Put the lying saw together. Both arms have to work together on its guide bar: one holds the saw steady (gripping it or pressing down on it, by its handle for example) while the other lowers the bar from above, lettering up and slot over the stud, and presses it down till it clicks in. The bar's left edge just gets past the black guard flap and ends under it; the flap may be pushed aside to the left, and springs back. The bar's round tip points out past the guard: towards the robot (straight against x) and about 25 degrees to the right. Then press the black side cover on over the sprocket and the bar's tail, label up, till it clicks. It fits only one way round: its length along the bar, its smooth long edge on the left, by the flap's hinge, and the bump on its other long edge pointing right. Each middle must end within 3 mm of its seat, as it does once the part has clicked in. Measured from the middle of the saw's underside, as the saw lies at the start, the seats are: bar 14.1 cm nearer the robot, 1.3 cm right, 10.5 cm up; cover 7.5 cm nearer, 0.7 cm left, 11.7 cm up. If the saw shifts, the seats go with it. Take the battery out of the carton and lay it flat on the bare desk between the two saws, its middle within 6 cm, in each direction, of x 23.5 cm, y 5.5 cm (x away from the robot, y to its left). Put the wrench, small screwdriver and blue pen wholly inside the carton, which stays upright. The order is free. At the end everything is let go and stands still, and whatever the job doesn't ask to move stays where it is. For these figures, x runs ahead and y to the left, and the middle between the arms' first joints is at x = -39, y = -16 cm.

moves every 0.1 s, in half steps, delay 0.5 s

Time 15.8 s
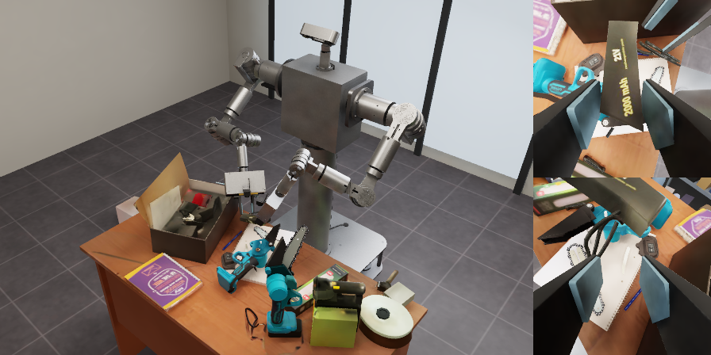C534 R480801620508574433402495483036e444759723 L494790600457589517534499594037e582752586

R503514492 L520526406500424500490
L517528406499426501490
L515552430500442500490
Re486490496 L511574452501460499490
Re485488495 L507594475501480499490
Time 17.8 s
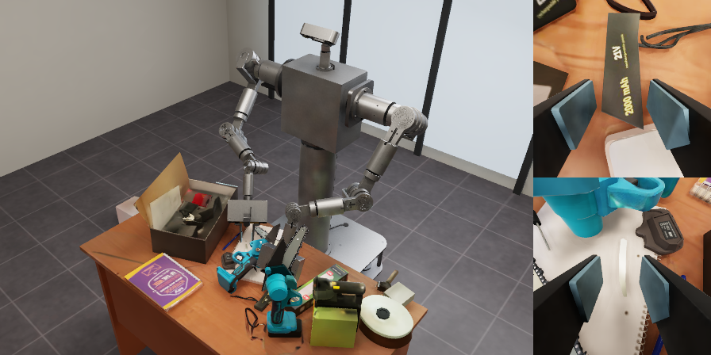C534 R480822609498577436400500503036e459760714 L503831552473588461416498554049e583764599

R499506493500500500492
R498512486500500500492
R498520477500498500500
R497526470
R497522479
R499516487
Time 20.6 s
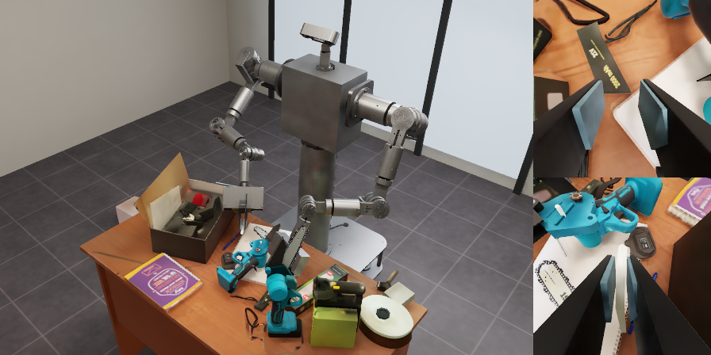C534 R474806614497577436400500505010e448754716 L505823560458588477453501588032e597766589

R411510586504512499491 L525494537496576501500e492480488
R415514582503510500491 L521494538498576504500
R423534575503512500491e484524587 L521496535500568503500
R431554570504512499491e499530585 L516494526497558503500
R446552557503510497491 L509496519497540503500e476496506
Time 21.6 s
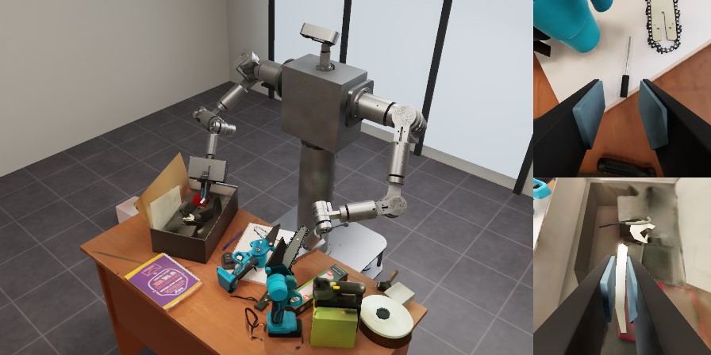C534 R433805655484580442404501527010e427760754 L518822581465586536581508558032e604752574

R501502501500500500508
hold
hold
hold
hold
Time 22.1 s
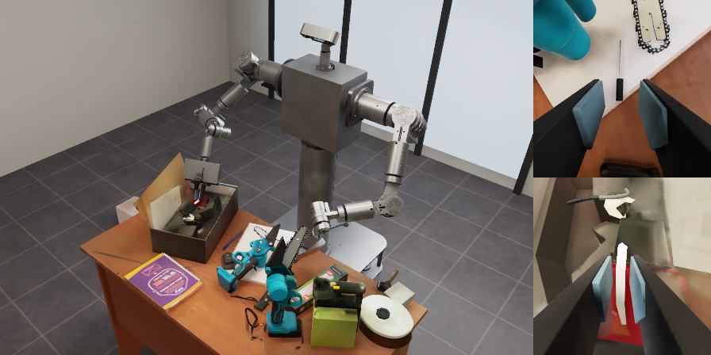C534 R428809659483580443404500529021e427761761 L519822582467586538583508555032e602752575

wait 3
R501488499 L494514503500502500494
R501476499 L487528506500502500494
R518466484494508503500 L487530509
R536460468487518504500 L488530511
R569468445477528507500 L495518507500500500473
R590478432471536510500 L500504503500500500473
R600482428470536508500 L500500500500500500489
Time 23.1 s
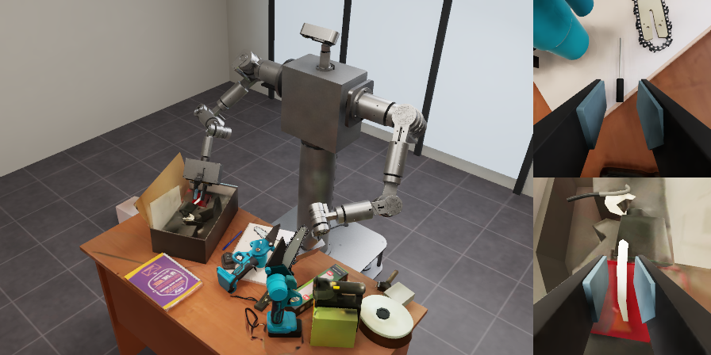C534 R429808659483581444404500529025e428762759 L518824583467586539584508554028e601752576

R601482424470536508500e643546414 L500500500500500500493
R603482426471536510500e649526414 L500500500500500500493
R600484428473538509500 L500500500500500500493
R577506439477530507500
R559526449481522506500
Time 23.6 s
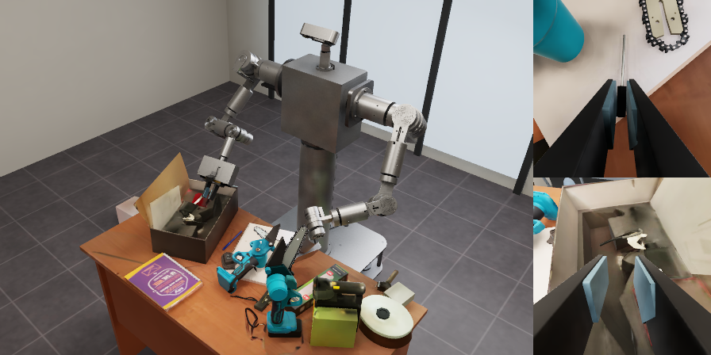C534 R442799647461567436415501553025e443770746 L516828584466586539584509554008e598754578

R524562467490514504500
R500592479496504501500
R485594489
R482586495
R489558497
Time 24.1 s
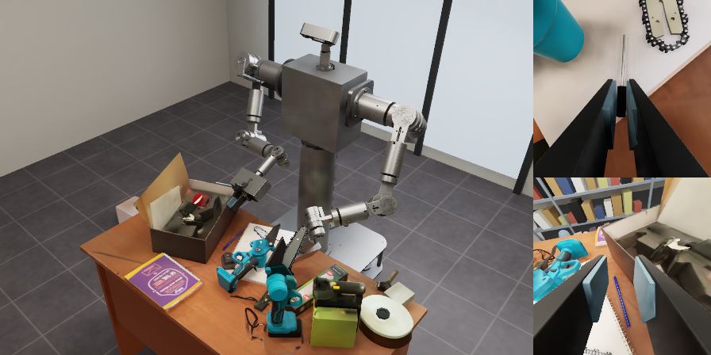C534 R465797629435546439437512577025e476774725 L516828584466586539584509554008e598754578

R494534497
R497516497e499492490
Re493494493
hold
hold
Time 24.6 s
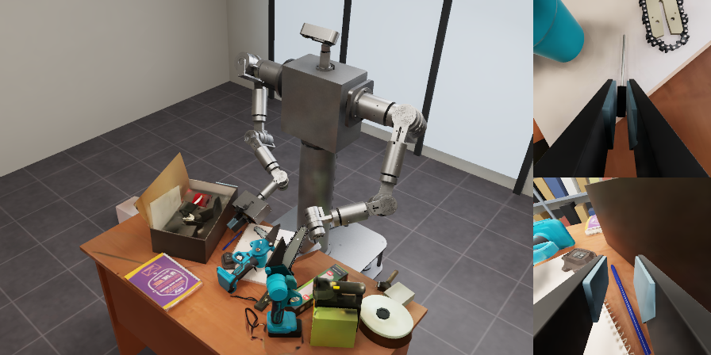C534 R464819624432543441441515579025e486772722 L516828584466586539584509554008e598754578

hold
hold
hold
R499506499
R494516497
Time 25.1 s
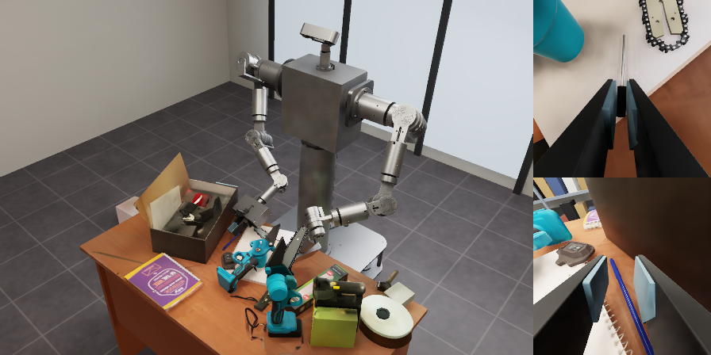C534 R464822623432543440440515579025e487771720 L516828584466586539584509554008e598754578

R493526498
R493530498
R494524497
R494518497
R499508499499500501475
R500498497499500501475
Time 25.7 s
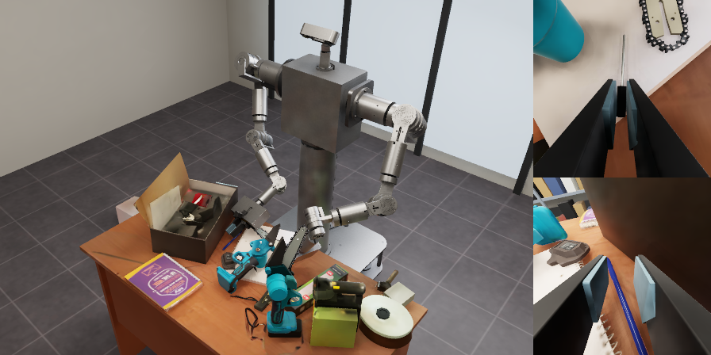C534 R462825623432543441440514579025e487771720 L516828584466586539584509554008e598754578

R500500500
R500500500500500500510
R500516503500502497510
R500504500500500500506
hold
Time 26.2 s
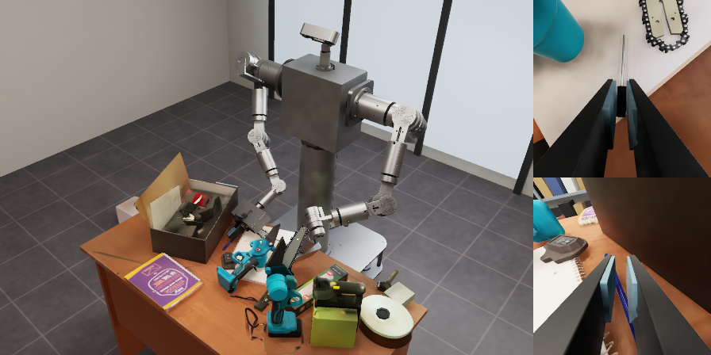C534 R462828622432542440440515579005e489769717 L516828584466586539584509554008e598754578

hold
hold
hold
R500490500
R500480500503500500500
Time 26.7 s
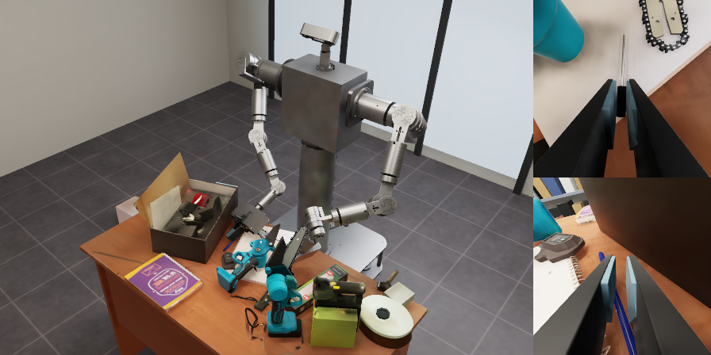C534 R462829623431542441441516579009e489768716 L516828584466586539584509554008e598754578

R502486493513496496516
R502490485520492493516
R501492486519492494505
R501494489514494495500
R499496493506496497500
Re490492492
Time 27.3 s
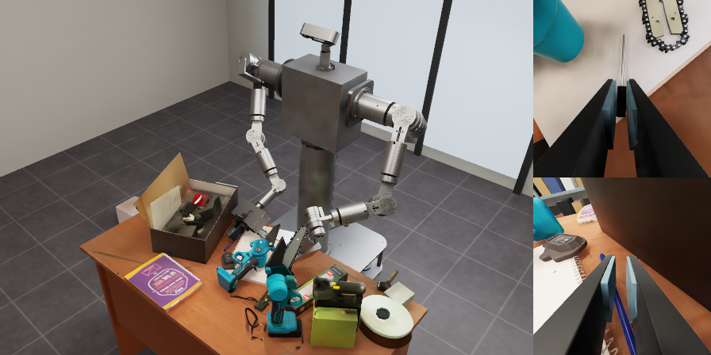C534 R463828623433545442440513579015e486768716 L516828584466586539584509554008e598754578

Re495494494
hold
hold
hold
hold
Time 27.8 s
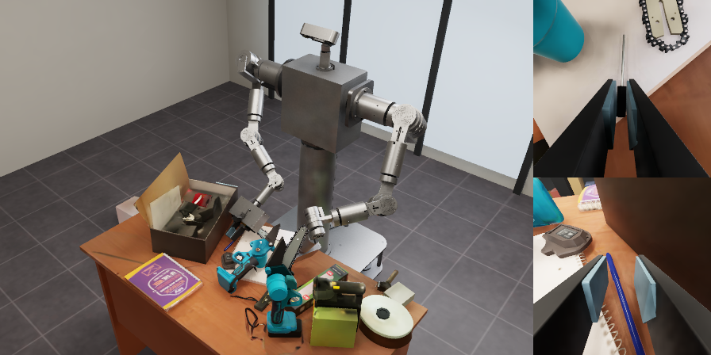C534 R463827620438555444437506577025e481765713 L516828584466586539584509554008e598754578

hold
R501502499500500500493
R500502497500500500493
R499502496500498500500
R497502494
